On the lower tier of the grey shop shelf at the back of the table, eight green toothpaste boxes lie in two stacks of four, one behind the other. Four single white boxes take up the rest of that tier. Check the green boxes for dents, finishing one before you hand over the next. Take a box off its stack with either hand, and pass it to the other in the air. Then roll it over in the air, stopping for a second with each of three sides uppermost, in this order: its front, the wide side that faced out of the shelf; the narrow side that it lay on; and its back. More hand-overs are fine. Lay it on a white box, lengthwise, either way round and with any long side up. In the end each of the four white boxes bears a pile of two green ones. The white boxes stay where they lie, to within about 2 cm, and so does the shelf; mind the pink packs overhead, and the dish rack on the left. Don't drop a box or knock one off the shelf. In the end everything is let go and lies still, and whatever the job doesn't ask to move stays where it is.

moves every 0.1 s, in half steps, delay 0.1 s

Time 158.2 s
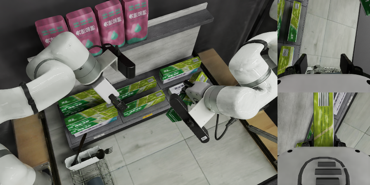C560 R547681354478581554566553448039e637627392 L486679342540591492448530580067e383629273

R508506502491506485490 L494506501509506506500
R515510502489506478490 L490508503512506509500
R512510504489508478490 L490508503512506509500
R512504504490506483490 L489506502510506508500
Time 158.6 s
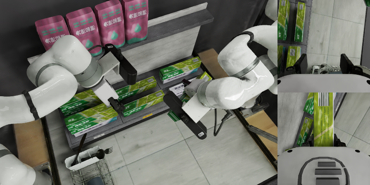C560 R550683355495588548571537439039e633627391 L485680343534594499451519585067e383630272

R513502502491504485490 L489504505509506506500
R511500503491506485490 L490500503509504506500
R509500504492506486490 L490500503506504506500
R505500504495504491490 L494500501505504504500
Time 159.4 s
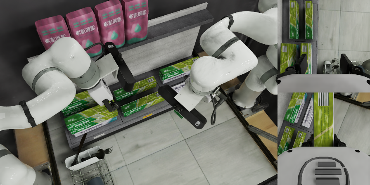C560 R558680356524591532571506429039e628628391 L479677345525596510457502590067e382630269

R498500501493504488490 L496500500
hold
hold
hold
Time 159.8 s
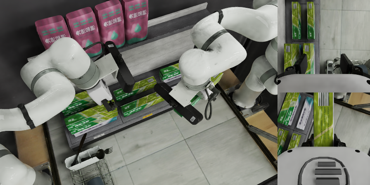C560 R558680356530591529569500428039e625629390 L478677345524596511458500591067e383630270

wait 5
L506510510e502498508
L522536536498500497500e513490529
L540574562e528482558
L547614581495498499500e545480582
L551646584493498500500e558484596
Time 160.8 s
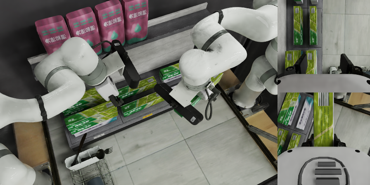C560 R558680356530591529569500428039e625629390 L485686355527596511458501591067e387628277

L543666579e569492598
L532674565499500505500e572500592
L517662548500500507500e568508578
L506632529500500507500e557512559
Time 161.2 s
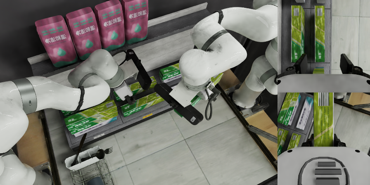C560 R558680356530591529569500428039e625629390 L494717371527596511458501591067e399627295

L500584516e536510536
L498536501e516504514
L500508500
hold
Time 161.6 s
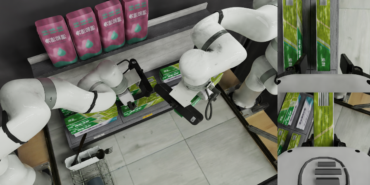C560 R558680356530591529569500428039e625629390 L494732374524596511458500591067e406628302

hold
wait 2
R495496489490504495490 L503510501
R492494479479508489490 L504522502
R487492482474510488490 L503530501
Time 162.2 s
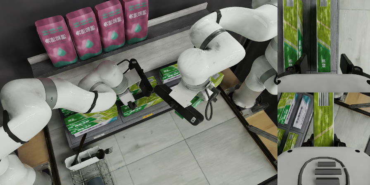C560 R558680353534592521568491427039e623629390 L495733375525596512458500591067e407629303

R489490481470512485490 L502532499
R489490481469512484490 L502532499
R487492482469512484490 L503532501
R487492482469512484490 L504530500
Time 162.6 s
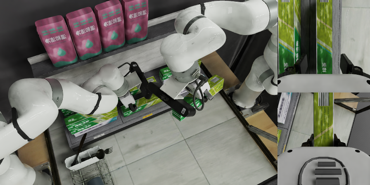C560 R556678348546589496559466427039e618631392 L496739375525596512458500591067e410630306

R487490482469512484490 L504530500
R487492482469512484490 L504530500
R489492481469512484490 L504530500
R490494483469512484490 L507530500
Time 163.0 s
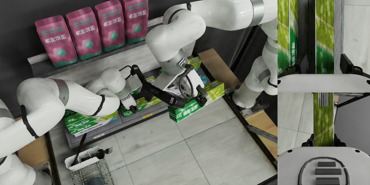C560 R554675343555578471548442434039e614632394 L497745376525596512458500591067e413631309

R490494483469512484490 L507530500
R490494483468512482490 L504524500
R491494482468512482490 L504516500
R491496482471512483490 L503508498498500501460
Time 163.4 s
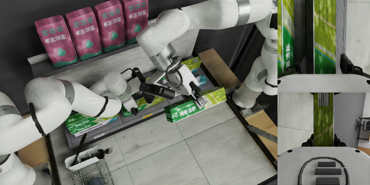C560 R552673338561560449534422448039e612633396 L498750376524596511458500591067e415632311

R491496482471510483490 L502502499498500501460
R491496482468510482490 L502498499500500500470
R490496483468512482490 L502498499500500500488
R490496483470512481490 L500500500500500500491
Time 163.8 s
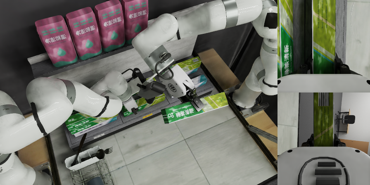C560 R550671333562538431520408467039e609634398 L498750376524596511458500591035e416633311

R491494482470510481490 L500500500500500500492
R493496481468510482490 L500494500500500500492
R493496481468510482490 L500488500500500500492
R495498489473510483490 L503484498
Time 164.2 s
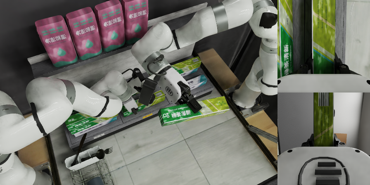C560 R548668328559512420506401490039e608635399 L498749376524597510458501591034e415632311

R500502496477508486490 L505484497
R501502502489504493490 L506488494
R501504502 L508492493
L508494490
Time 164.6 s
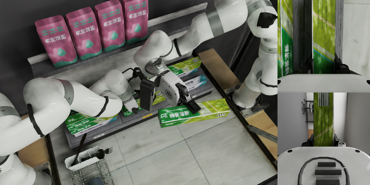C560 R548669328557500418500400500039e607635399 L499747374524597511457500590034e415632310

L508496490
L508496490
L509498488
L509498488
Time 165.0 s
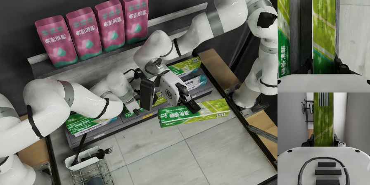C560 R548669328557500418500400500039e607635399 L500747372524597511457500590034e415632309

L509498488
L507496489
L507496489
L508496490
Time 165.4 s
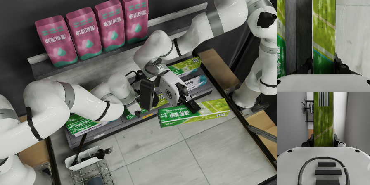C560 R548669328557500418500400500039e607635399 L502746370524597511457500590035e415632308

L508496490
L506498494
L503498498
R505496509512500500490 L500498488
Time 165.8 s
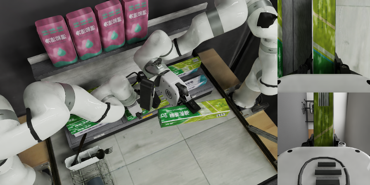C560 R548669328557500418500400500039e608635399 L503746368524597511457500591036e415631308

R513494518523500503490 L498498478
R514488522530500507490 L498494473
R511486522535498507490 L497492476
R517474532536498509490 L494478464
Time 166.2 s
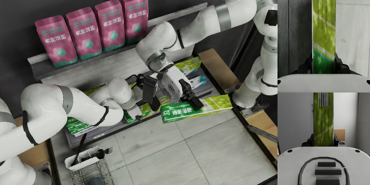C560 R551668332558520421502403477039e613632399 L502745364524596511457500590036e412630305

R526466543537500508490 L492468449
R527462549537500508490 L495462445
R526464547536500509490 L494464448
R520470537536500509490 L495470456
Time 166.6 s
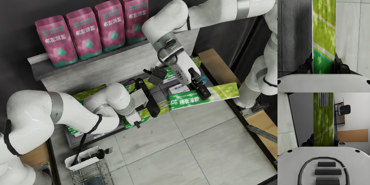C560 R556662341557541429506412454039e619630399 L501740354524597511457501590036e407628300

R516476530536498509490 L497474464
R507486515530498507490 L499486482
R501494502526498508490 L500494496
R501498497514498503490
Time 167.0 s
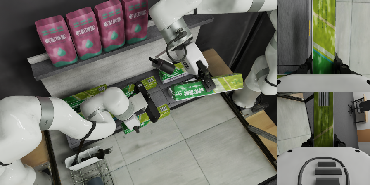C560 R559659346555562444511429431039e623629398 L500736349524597511458500591036e403627296

R500498496
hold
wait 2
R496510505503502501490e502500499
R490538515510506501490e507498500
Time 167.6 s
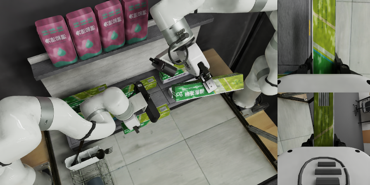C560 R559659346554564445511430430039e623629398 L500736349524596511458500591036e403627296

R486572532518508503490e513496502
R486604550525508503490e519496500
R493628570532506506490e523494500
R501644591537504508490e531494500
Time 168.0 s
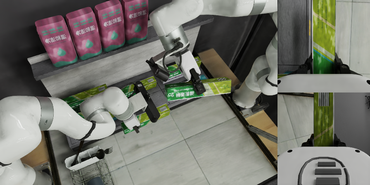C560 R555680357548576456510445417039e626628398 L500736349524596511458500591036e403627296

R513648607540500508490e532494499
R527648617542492507490e532494499
R537638623542484507490e532496499
R546622617538478505490e532496499
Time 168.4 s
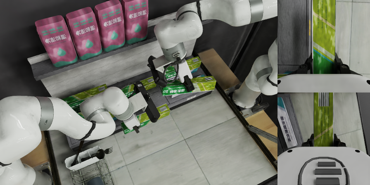C560 R557710383542590485519475405039e632627398 L500736349524596511458500591036e403627296

R548604609533476504490e531496500
R547586593527476502490e528498500
R542568573522476501490e525498499
R534548552514480501490e519498500
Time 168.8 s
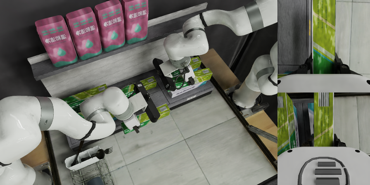C560 R565729404538592513537497407039e637627398 L500736349524596511458500591036e403627296

R522528529507488500490e512500500
R509510511e504500500
hold
hold
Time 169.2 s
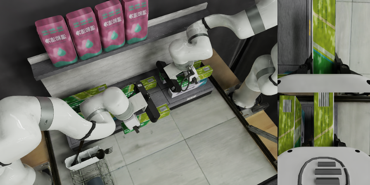C560 R568732407537591517542500409039e639626398 L500736349524596511458500591036e403627296

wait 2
R501512502
R502524503
R505528504
R504528502
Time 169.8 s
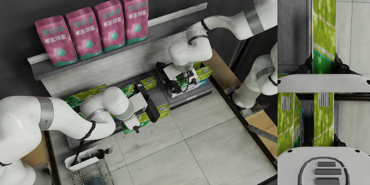C560 R567736408537591517543500410039e638626398 L500736349524596511458500591036e403627296

R504522502
R505518501
R503512501
R503510501
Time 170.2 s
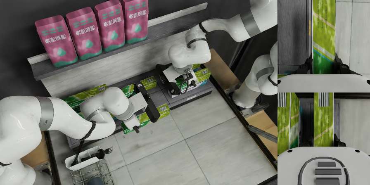C560 R568739408537591517543500409039e636627398 L500736349524596511458500591036e403627296

R501506502502500499529
R501502502502500499529
R502500499500500500523
R502500499500500500507
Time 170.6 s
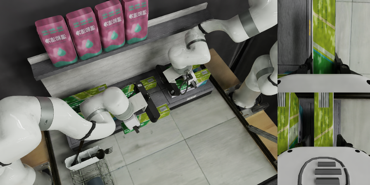C560 R568740408537591518542501409066e636627398 L500736349524596511458500591036e403627296

hold
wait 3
R500484500 L508490493
R500466500 L513478487
R490446495 L526464482498498497490
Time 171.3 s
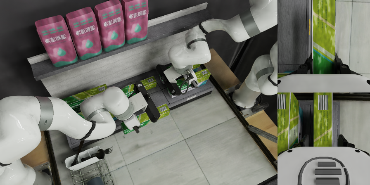C560 R569737408538591518542500409067e637627398 L501734348523597511457500590036e402627295

R485434490 L534456479494496494490
R471438480503498510500 L534454486487490487490
R462446469508498516500 L530456496482486483490
R463454459515494524500 L515458502478482483490
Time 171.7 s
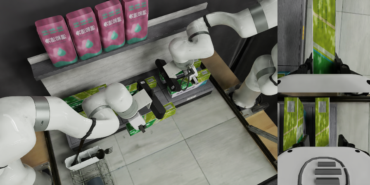C560 R564725404533592521542505410067e642626397 L507726344531595503451513586036e400627294

R463458455520492530500 L510456501477480481490
R468462451521492531522 L507454503477480481490
R466464453521492531522 L505454501477482481490
R466462453521490531516 L505454504476480480490
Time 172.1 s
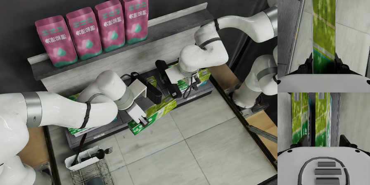C560 R556717395511592537542530414085e648627396 L509717344544589491443535574035e397626293

R468462451521490531500 L504456502476480480490
R468462451520492532500 L504456502477480481490
R468464451519492531500 L503456501475482482490
R468462451520492530500 L503456501475482482490
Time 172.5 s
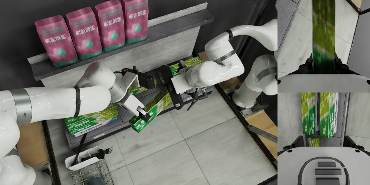C560 R549709386487585551536552423088e652627394 L510707343558580482440556557034e393626291

R467462450521492531500 L505456504477480481490
R466462448521490531500 L504458502477480481490
R466464448520492530500 L503460501475480482490
R466464448520492530500 L502458499475480482490
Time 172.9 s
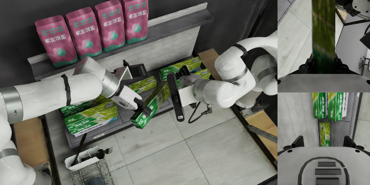C560 R542700376465569563525572435088e649627392 L511698344571567479442573535034e389626289

R466464448520492530500 L502458499477482481490
R468464447520492530500 L503458498477482481490
R468464447520492530500 L504458500475482482490
R468466447520492530500 L504458500475482482490
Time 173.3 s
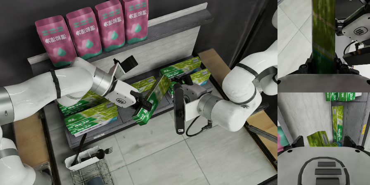C560 R535691366448547571508586449088e641627390 L512689344583552479450586513034e385627287

R467468445520492530500 L503458501474480481490
R467468445519492528485 L502458499474480481490
R468470447519492528484 L502460499475482482490
R469468449520492530488 L504458495478484483490
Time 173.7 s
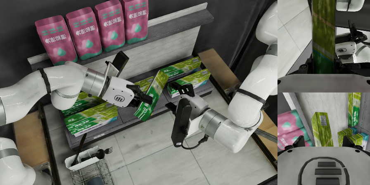C560 R528682356435521573488592464076e628629387 L513680344592535483463592489034e381628285

R470470450519492528500 L508458493481484484490
R480470468514494519500 L521458478486488488490
R489468486510498513500 L533460461490494495490
R493466497505500509500 L537462457
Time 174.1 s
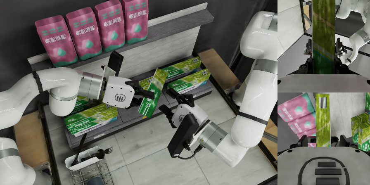C560 R523675349430501572474593474073e619632384 L517671341596526489472592474034e379628283

R497472499 L534466460
R499476503 L526476470
R499482503 L520484479
R498492501500500500460 L511492491
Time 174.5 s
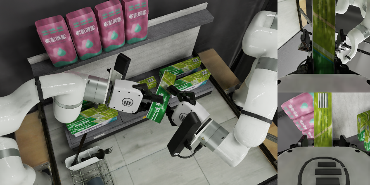C560 R523671349430500572473593474073e620631384 L522666335596525489473593474034e379628283

R498496501500500500460 L504496495
R499498503500500500463
R499498503500500500482
R498500501500500500488
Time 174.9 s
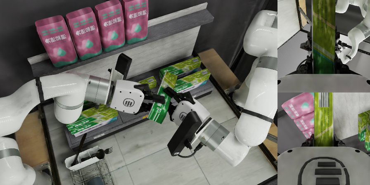C560 R523670349430500571473593474039e620631384 L522666335596525489472593474035e379628283

R500500500500500500488
R500500500500500500488
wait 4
L501500497500500500540
L499500498500500500540
L488498500500500500538
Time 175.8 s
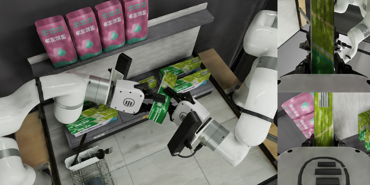C560 R523670349430500571473593474039e620631385 L522665334596525489473593474062e378628283

L477498505500500500519
L471496506500498500507
L469496507
L470496504
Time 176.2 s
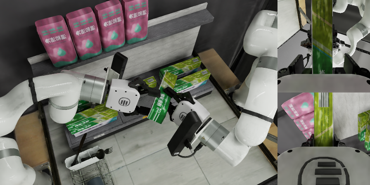C560 R523670349430500571473593474039e620631385 L518664335596525489473593474080e375629281

L471496506
L471496506
L471496506
R500500500506500491490 L474504507503502501492
